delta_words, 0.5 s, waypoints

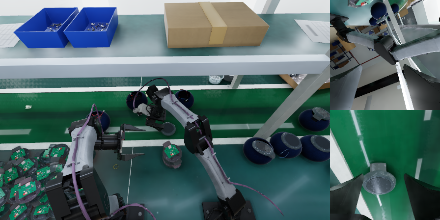R -29 758 520, -26 96 5, 8 -3 100, 86. L -91 557 293, 89 40 21, -1 -46 89, 86. Camera 799, 0 77 63, 100 0 0

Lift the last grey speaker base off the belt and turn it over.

R left 1 down 29 near 12 tipnear 2 ccw 1 tipright 2 open 1 L open 1
